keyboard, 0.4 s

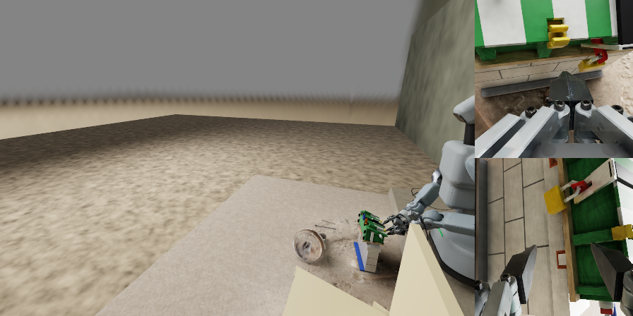R 1087 985 1548, -88 41 -23, -45 -87 18, 53. L 1038 963 1432, -47 72 51, 50 -26 83, 0. Camera 1219, 0 28 96, 100 0 0

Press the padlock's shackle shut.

R> d4 r6 k3 l1 z17 L> d10 r3 s7 i1 e1 j2 z40
